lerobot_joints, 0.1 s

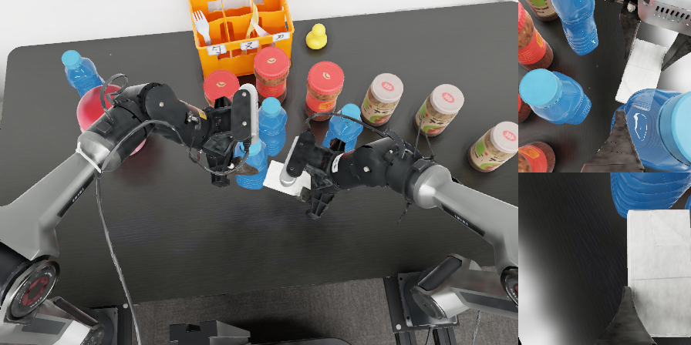R joints 34 78 -38 22 33 -46, 209 -107 92, 18 38 -91, 89 -45 -1, 49. L joints -35 93 -72 -38 57 76, 244 -11 178, -7 -58 -81, -99 12 0, 53. Camera -46 -5 895, 34 -2 -94, -11 -99 -1
{"right_j1.pos": 34.0, "right_j2.pos": 77.8, "right_j3.pos": -38.0, "right_j4.pos": 21.9, "right_j5.pos": 33.5, "right_j6.pos": -46.1, "right_grip.pos": 49, "left_j1.pos": -35.1, "left_j2.pos": 92.7, "left_j3.pos": -72.4, "left_j4.pos": -38.3, "left_j5.pos": 57.3, "left_j6.pos": 75.5, "left_grip.pos": 53}

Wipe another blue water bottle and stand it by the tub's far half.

{"right_j1.pos": 31.6, "right_j2.pos": 77.2, "right_j3.pos": -32.5, "right_j4.pos": 26.6, "right_j5.pos": 28.6, "right_j6.pos": -53.4, "right_grip.pos": 34, "left_j1.pos": -35.2, "left_j2.pos": 92.8, "left_j3.pos": -72.6, "left_j4.pos": -38.5, "left_j5.pos": 57.4, "left_j6.pos": 75.6, "left_grip.pos": 39}
